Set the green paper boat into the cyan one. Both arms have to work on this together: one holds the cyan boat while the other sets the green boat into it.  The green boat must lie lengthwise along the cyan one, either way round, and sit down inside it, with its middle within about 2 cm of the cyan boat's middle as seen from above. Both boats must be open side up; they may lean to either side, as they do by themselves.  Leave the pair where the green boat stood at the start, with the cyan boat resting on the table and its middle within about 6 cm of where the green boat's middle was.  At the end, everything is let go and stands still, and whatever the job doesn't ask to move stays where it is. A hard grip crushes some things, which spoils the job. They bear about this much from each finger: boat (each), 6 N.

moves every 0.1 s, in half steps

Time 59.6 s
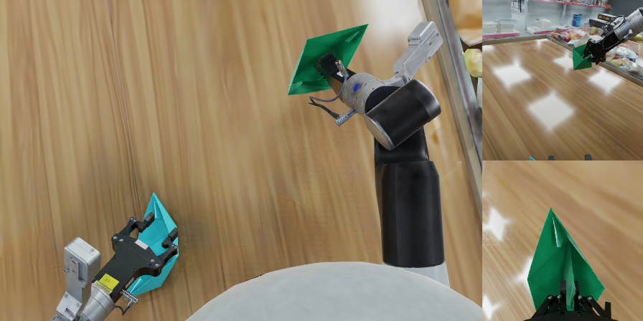C578 R535739339474579555554559440007e559705225 L469736271555542572583480448040e420670155

L435494402481486474500
L437498404481484474500
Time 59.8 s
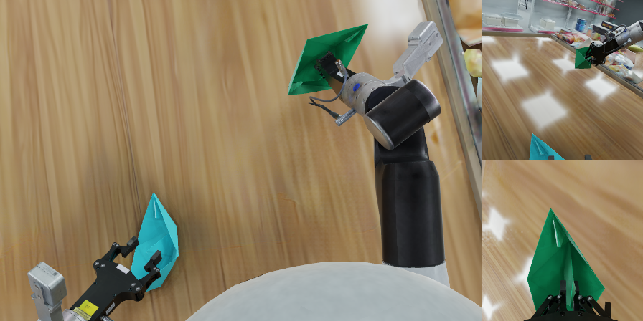C578 R535739339474579555554559440007e559705225 L463734262556540573583468454040e420662150

L442510413479484473500
L447516421479484471500
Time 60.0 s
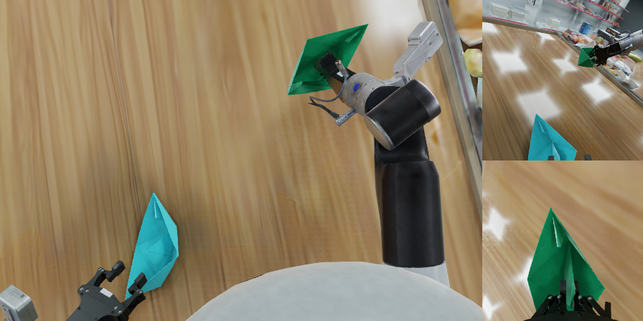C578 R535739339474579555554559440007e559705225 L458735253556540573581457461040e420656147

L458522443483484476500e518482482
L467528456484486480500e520498488
